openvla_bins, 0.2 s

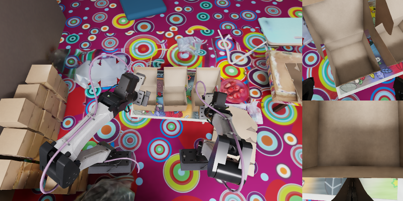R 293 57 940, 2 -2 100, 100 -1 -2, 0. L -59 -41 814, 29 -21 93, 91 35 -20, 89. Camera 919, -2 -46 -89

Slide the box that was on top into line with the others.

128 132 126 128 130 127 0 128 128 128 128 128 128 255
